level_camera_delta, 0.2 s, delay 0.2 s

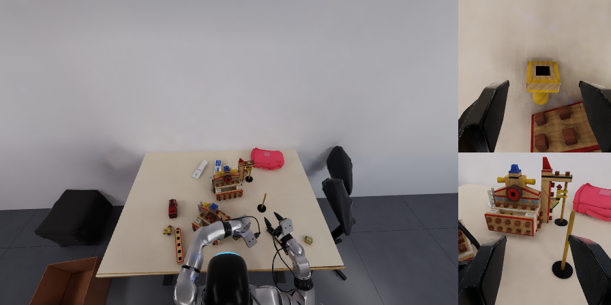R 196 797 364, -44 8 89, 90 2 44, 50. L 63 952 338, -3 100 3, -82 -1 -57, 58. Camera 1004, 0 72 70, 100 -1 0

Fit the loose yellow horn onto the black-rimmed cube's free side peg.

R499500500500500499501 L498500502502500502499
